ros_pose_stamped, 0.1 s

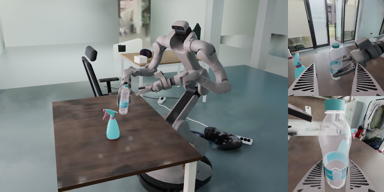R 504 -74 146, 61 67 -42, 77 -62 11, 73. L 428 -2 252, 64 -70 -32, -74 -67 -2, 119. Base. Camera 1506 1319 838, -61 -71 -34, -76 65 0
right_pose: {position: {x: 0.5041, y: -0.0743, z: 0.1465}, orientation: {x: -0.747, y: -0.390, z: -0.505, w: 0.188}}
right_gripper: {position: 0.0728}
left_pose: {position: {x: 0.4276, y: -0.0015, z: 0.2524}, orientation: {x: 0.740, y: -0.337, z: 0.535, w: 0.230}}
left_gripper: {position: 0.1190}
base: {forward: 0.0000, left: 0.0000, turn_left: 0.000}

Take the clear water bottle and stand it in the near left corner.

right_pose: {position: {x: 0.5046, y: -0.0739, z: 0.1469}, orientation: {x: -0.746, y: -0.392, z: -0.505, w: 0.187}}
right_gripper: {position: 0.0676}
left_pose: {position: {x: 0.4278, y: -0.0038, z: 0.2522}, orientation: {x: 0.739, y: -0.338, z: 0.534, w: 0.232}}
left_gripper: {position: 0.1145}
base: {forward: -0.0001, left: 0.0000, turn_left: 0.000}
